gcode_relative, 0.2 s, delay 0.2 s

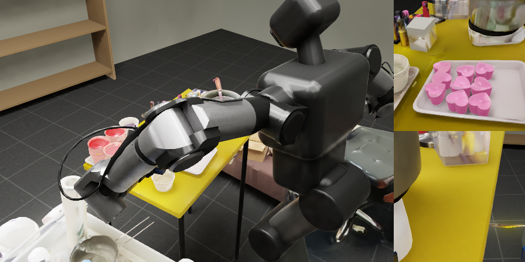R 352 -191 17, 94 19 -30, 20 -98 0, 88. L 290 372 163, 46 -86 -24, -88 -47 0, 99. Camera -439 876 843, 59 -58 -56, -70 -72 0

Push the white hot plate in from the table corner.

T1 G91 G1 X2.4 Y6.9 Z1.9 A0.0 B0.0 C0.0 S89.8
T2 G91 G1 X0.0 Y0.0 Z0.0 A0.0 B0.0 C0.0 S99.2
